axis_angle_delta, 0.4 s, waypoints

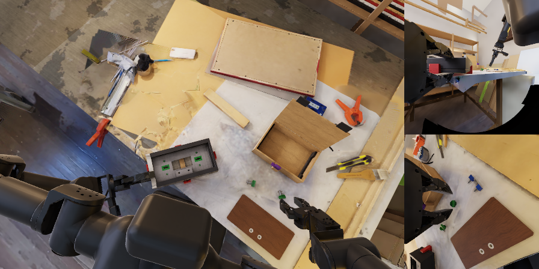R 275 -367 56, 34 18 -92, -47 88 0, 49. L 181 178 40, 58 -82 0, 0 0 -100, 47. Camera 158 -38 957, 27 9 -96, 36 -93 1

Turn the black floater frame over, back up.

right position: 0.0 0.0 0.0; rotation: 0.45 0.11 -0.89 0.1; gripper: 4.8
left position: 0.1 -0.1 -0.1; rotation: 0.96 0.21 -0.20 0.1; gripper: 6.6
